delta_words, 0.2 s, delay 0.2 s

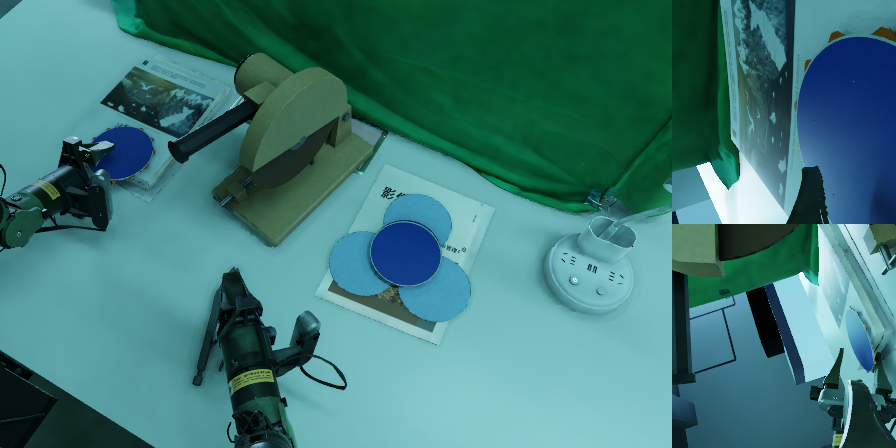R -136 685 270, -30 18 94, -19 95 -24, 26. L -392 775 538, 34 46 82, -18 89 -43, 54. Camera 829, 1 88 47, 100 -1 0

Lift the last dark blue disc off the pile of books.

R right 0 tipaway 0 open 1 L left 2 up 17 near 3 tipaway 7 tipright 3 close 35
